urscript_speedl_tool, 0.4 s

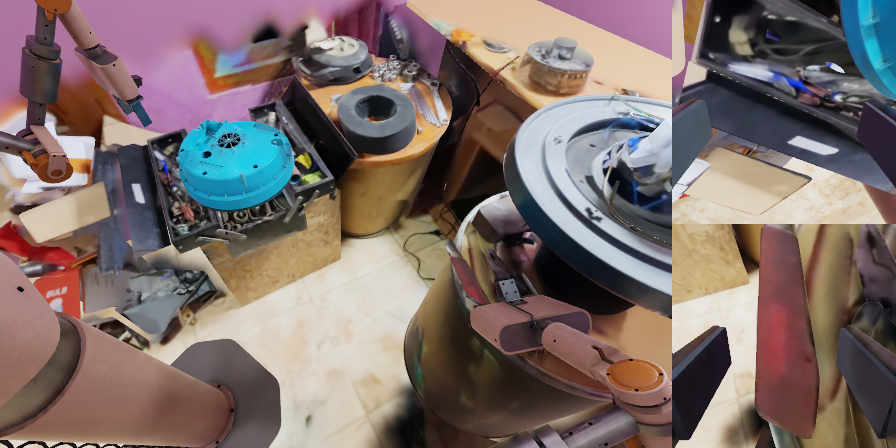R 279 608 243, -11 77 62, 98 -1 18, 57. L -523 513 712, 4 100 1, 78 -3 -63, 78. Camera 653, -2 82 58, 100 2 0

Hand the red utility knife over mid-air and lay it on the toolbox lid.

speedl(in_tool([-0.021, 0.005, 0.047, 0.00, 0.00, 0.00]), a=5) # right
rq_move(70) # right
speedl(in_tool([0.000, 0.000, 0.000, 0.00, 0.00, 0.00]), a=5) # left
rq_move(0) # left
